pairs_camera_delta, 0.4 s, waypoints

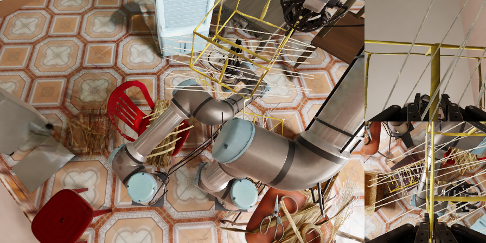R 339 -281 568, 2 30 95, -83 -52 18, 7. L 218 -306 739, -11 -35 -93, -57 79 -23, 37. Camera 1471, 2 -38 -93

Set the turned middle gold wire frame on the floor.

R: position x=+21 y=+5 z=-34 rotation rx=+15.7 ry=-24.7 rz=+0.7 grip=-7 | L: position x=-21 y=-22 z=-7 rotation rx=-13.7 ry=-23.3 rz=+10.4 grip=-1
